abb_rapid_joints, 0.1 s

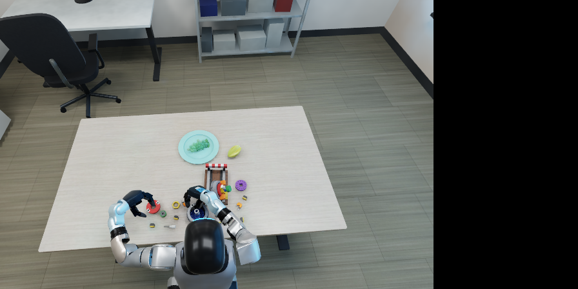R joints -43 -4 34 27 -40 9 25, 268 78 56, -65 56 -51, 69 72 -9, 12, tips -53 73 111, -49 91 118, -62 49 36. L joints -17 55 9 28 -2 -34 -51, 240 262 147, -34 -47 -81, 82 -57 -1, 45, tips 4 54 125, 4 108 132, 42 42 54. Camera -154 -32 1215, 56 -3 -83, -7 -100 -1
T_ROB_R: MoveAbsJ [-43.2,-3.7,33.5,27.2,-40.0,9.2,25.2], vmax, fine, tool0;
T_ROB_R: g_MoveTo 11.7;
T_ROB_R: Set_thumb [-52.8,73.2,111.1];
T_ROB_R: Set_index [-48.6,91.2,118.4];
T_ROB_R: Set_middle [-62.0,48.8,35.9];
T_ROB_L: MoveAbsJ [-17.4,55.2,9.5,27.8,-1.8,-34.4,-51.2], vmax, fine, tool0;
T_ROB_L: g_MoveTo 45.2;
T_ROB_L: Set_thumb [4.0,54.0,124.7];
T_ROB_L: Set_index [4.4,108.4,131.7];
T_ROB_L: Set_middle [41.8,41.8,54.1];

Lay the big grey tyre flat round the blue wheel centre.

T_ROB_R: MoveAbsJ [-43.1,-3.3,33.6,30.3,-39.6,7.3,23.5], vmax, fine, tool0;
T_ROB_R: g_MoveTo 0.0;
T_ROB_L: g_MoveTo 51.2;
T_ROB_L: Set_thumb [3.8,54.8,124.6];
T_ROB_L: Set_index [4.2,107.6,131.5];
